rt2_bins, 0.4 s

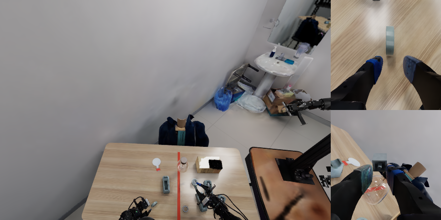R 292 -105 198, 64 75 18, 54 -60 59, 17. L 176 195 59, 45 -55 -71, -77 -63 0, 27. Camera -69 66 1278, 68 4 -73, 6 -100 -1

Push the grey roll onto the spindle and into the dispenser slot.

0 128 128 128 128 128 128 247 135 124 123 128 128 128 181
